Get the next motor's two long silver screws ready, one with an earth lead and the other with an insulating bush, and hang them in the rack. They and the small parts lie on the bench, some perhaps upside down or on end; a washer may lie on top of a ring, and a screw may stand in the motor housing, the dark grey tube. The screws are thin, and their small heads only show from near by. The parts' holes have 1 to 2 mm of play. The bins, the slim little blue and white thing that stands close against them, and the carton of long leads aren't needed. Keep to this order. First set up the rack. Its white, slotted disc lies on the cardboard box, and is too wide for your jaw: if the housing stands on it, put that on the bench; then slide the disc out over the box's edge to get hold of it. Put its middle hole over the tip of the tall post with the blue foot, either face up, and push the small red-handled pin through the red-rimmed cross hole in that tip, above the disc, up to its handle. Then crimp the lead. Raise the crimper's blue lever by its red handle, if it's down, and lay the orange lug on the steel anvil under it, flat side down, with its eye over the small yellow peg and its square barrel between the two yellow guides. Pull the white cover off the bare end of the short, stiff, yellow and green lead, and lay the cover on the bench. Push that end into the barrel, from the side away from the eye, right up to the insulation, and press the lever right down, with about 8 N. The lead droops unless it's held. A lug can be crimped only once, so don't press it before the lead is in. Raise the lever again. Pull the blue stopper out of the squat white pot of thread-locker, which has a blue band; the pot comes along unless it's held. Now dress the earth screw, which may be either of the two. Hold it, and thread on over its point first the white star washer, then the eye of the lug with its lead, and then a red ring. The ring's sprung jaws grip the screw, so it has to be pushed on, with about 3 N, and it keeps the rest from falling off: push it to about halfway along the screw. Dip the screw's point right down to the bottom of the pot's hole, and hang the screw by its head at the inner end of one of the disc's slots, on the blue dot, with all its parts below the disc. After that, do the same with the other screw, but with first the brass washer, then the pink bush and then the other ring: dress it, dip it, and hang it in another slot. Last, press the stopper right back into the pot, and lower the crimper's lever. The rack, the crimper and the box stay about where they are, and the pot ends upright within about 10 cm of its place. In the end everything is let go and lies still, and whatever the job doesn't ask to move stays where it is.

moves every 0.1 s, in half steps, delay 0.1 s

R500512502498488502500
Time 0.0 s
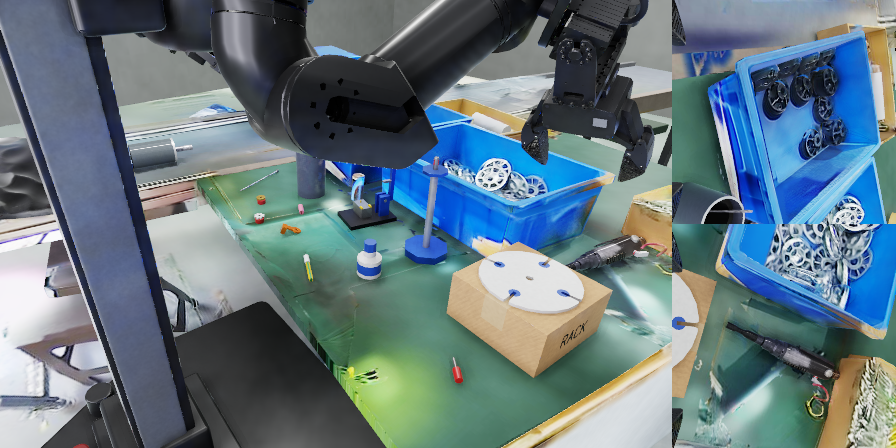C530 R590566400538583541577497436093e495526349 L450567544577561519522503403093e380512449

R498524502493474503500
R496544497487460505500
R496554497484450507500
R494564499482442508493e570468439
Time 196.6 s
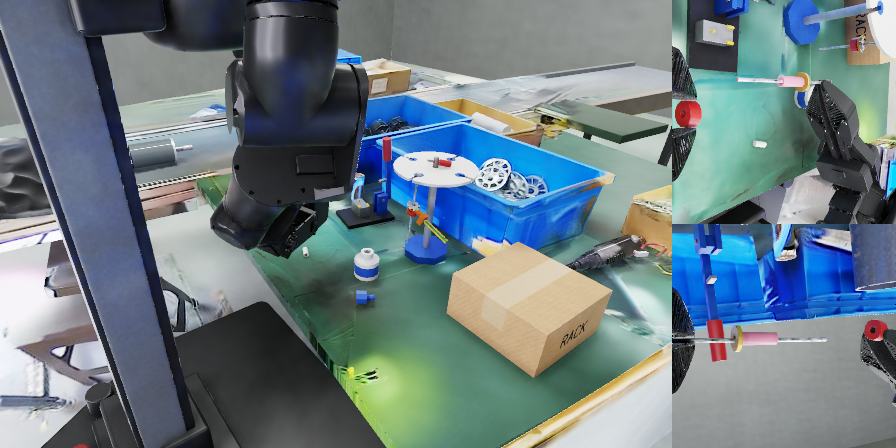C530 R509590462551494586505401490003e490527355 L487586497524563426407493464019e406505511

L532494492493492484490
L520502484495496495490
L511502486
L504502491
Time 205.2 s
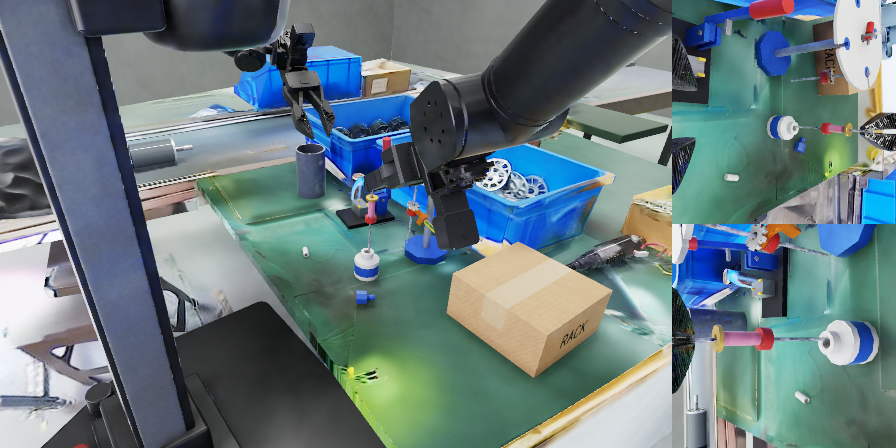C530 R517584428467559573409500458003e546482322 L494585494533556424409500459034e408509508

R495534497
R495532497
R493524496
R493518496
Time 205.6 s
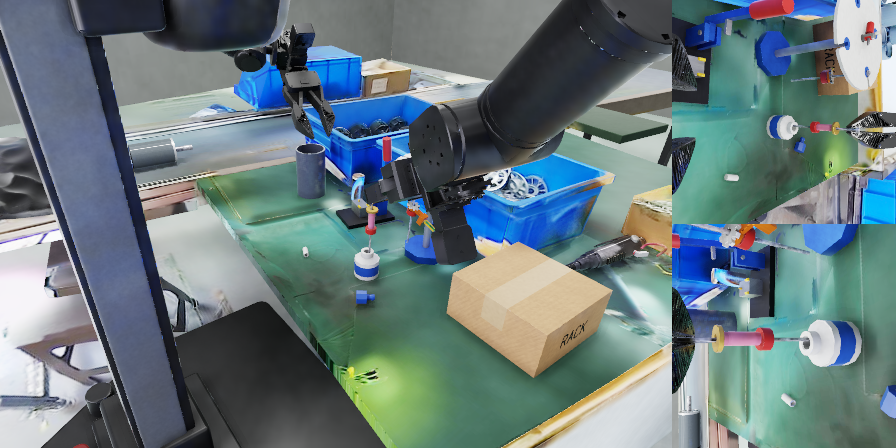C530 R518589428467560573409500459003e546485324 L494585494533556424409500459034e408509508

R493510496
R492506498
R495506497
R495504497
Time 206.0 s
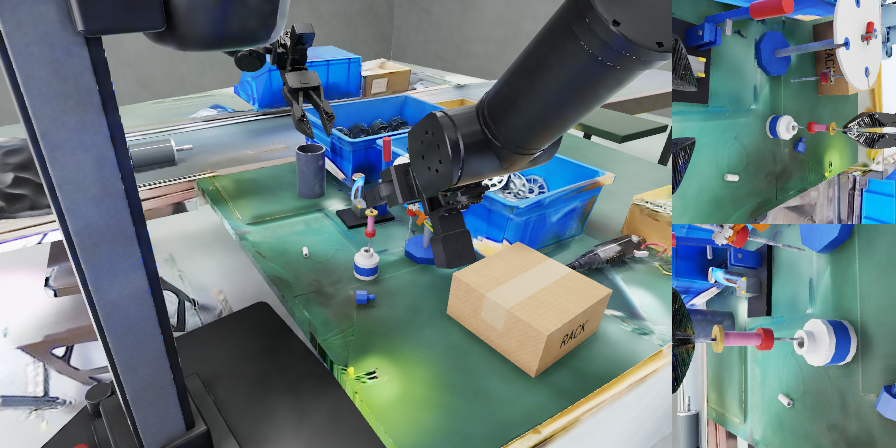C530 R517591428467559573409500458003e546486324 L494585494533556424409500459034e408509508

R495506495
R495506495
R495504497
R495504497
R497504495
R497504495
R497504495
R497504495
R497504495
R497504495
R497504495
R499504496
R499504496
R499490496
R499478496
R502460500
R505446507
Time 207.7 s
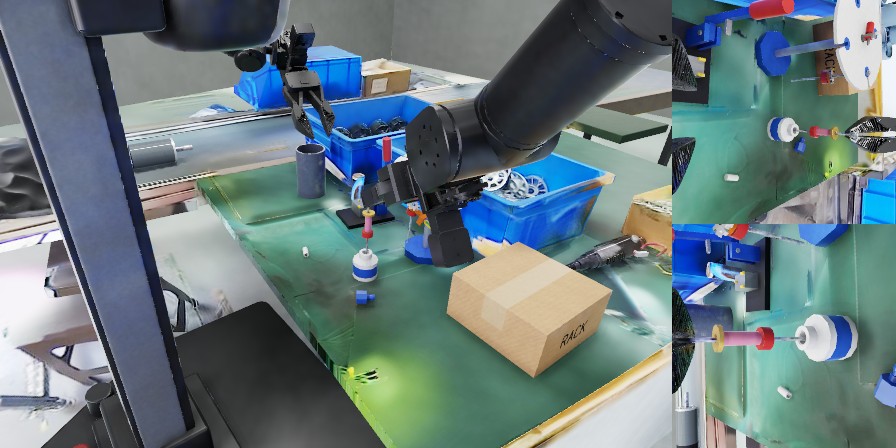C530 R516589426466560572409499458003e546484323 L494585494533556424409500459034e408509508

R506446509
R507450508
R511454504
R516456501
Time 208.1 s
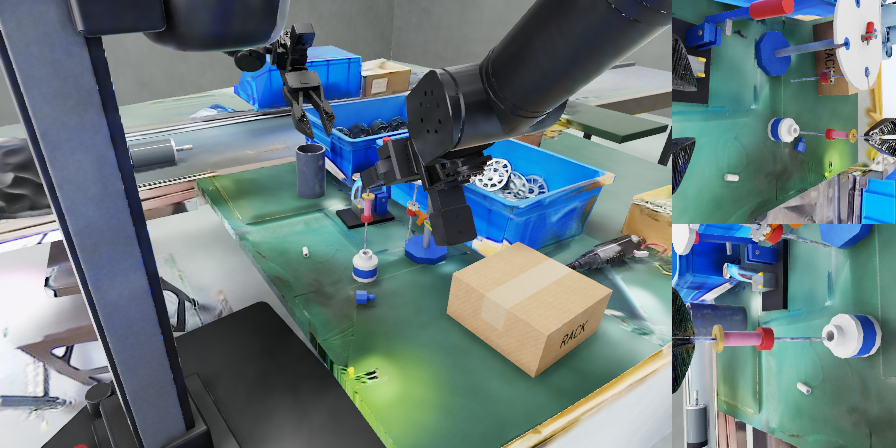C530 R516581426466560572409499458003e546479319 L494585494533556424409500459034e408509508

R533464490
R545466479502498500498
R569470465
R582472458500498500498
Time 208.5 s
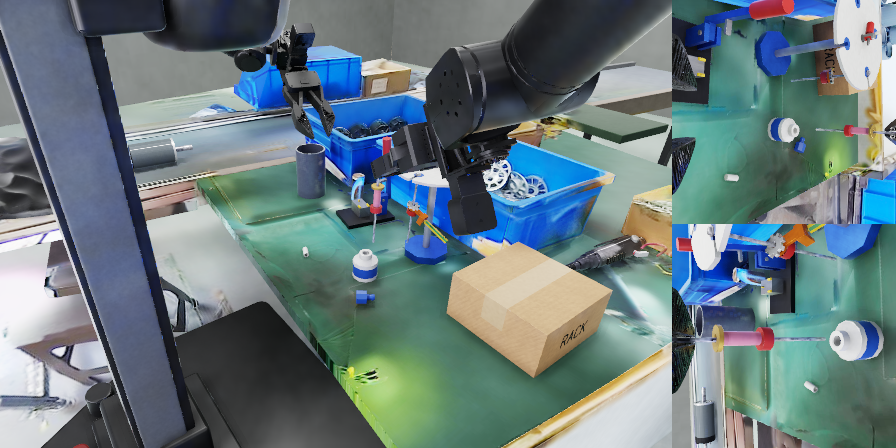C530 R521575422464560572410498457003e545473316 L494585494533556424409500459034e408509508

R602476454500498502498
R616476455502496502498
R631486468500496498498
R636492484500494498498
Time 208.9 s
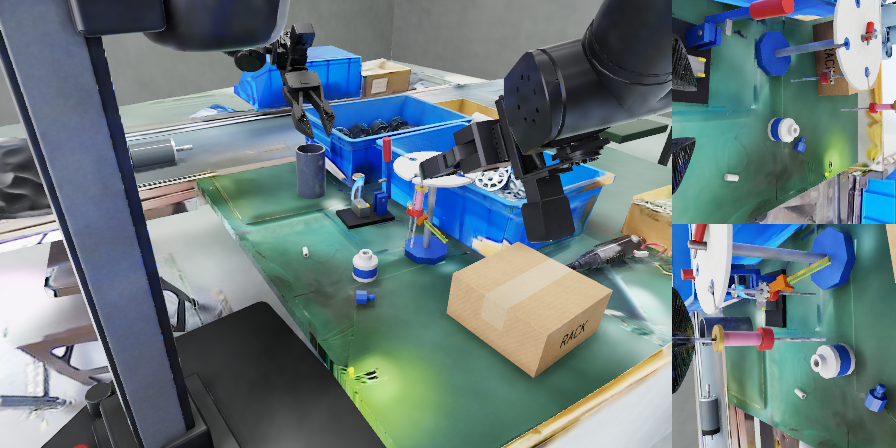C530 R539571412459559569412494454003e546469315 L494585494533556424409500459034e408509508

R625496520505492497498
R618506543506492493498
R582512568506492491498
R557518581506494491498
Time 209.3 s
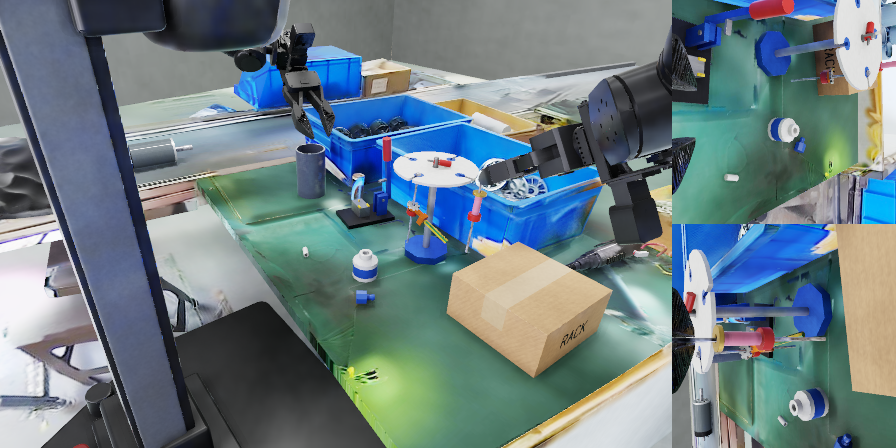C530 R561574414456560567415495448003e550476323 L494585494533556424409500459034e408509508

R523516574505494495498
R509514563505496495498
R501508543
R497502532
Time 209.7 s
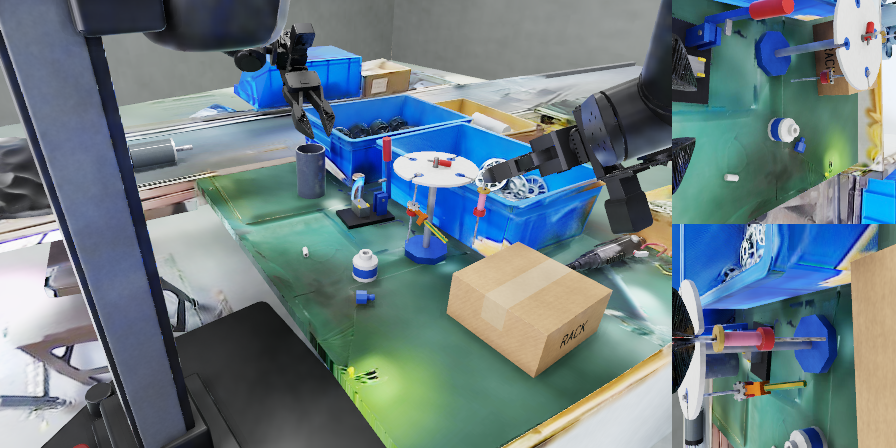C530 R564578426455560567416499445003e553484332 L494585494533556424409500459034e408509508

R501496516
R504492511
R505490507
R505490507
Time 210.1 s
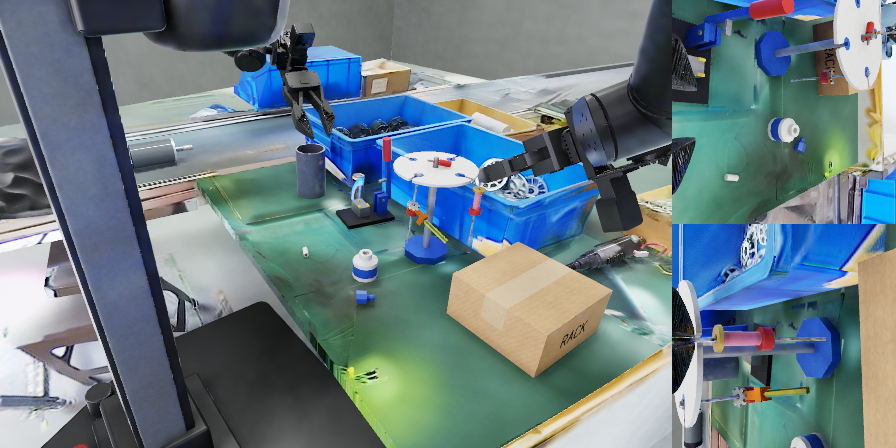C530 R564579429455560567416499445003e553485334 L494585494533556424409500459034e408509508

R505490507
R507492508
R505494505
R504494503
R502496502
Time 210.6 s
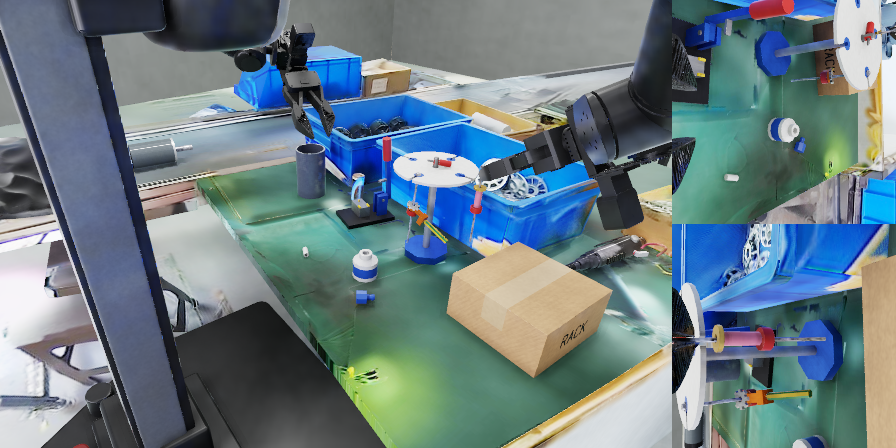C530 R564579429456560567416500445003e553485334 L494585494533556424409500459034e408509508

hold
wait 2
R497502504
R492504509
R487506514
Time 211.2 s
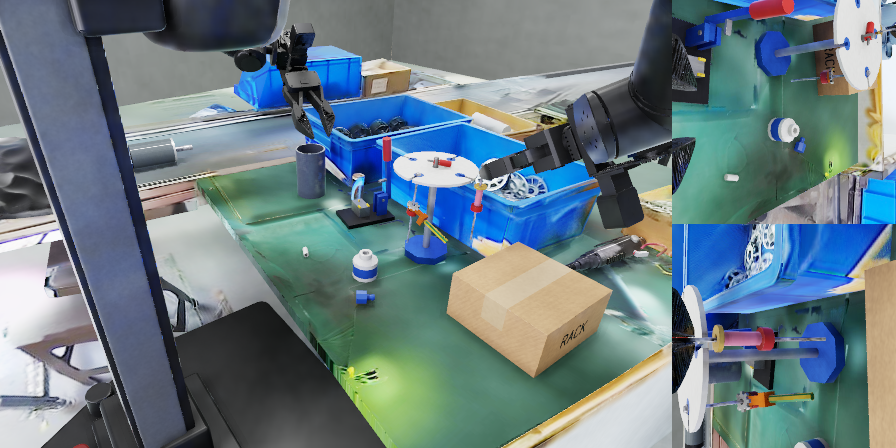C530 R564578430456559567416500445003e553485334 L494585494533556424409500459034e408509508

R483506515
R481506512
R481506512
R481506514
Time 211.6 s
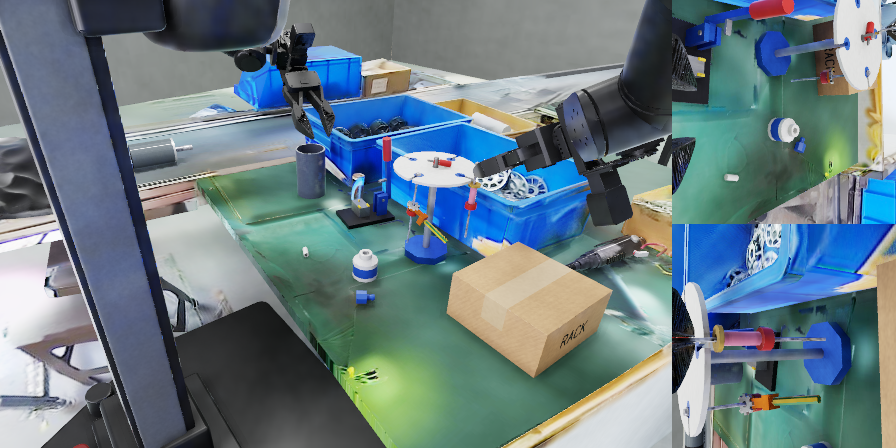C530 R562579432456559568416501445003e553485334 L494585494533556424409500459034e408509508

R478506516
R478506516
R479506514
R483504511
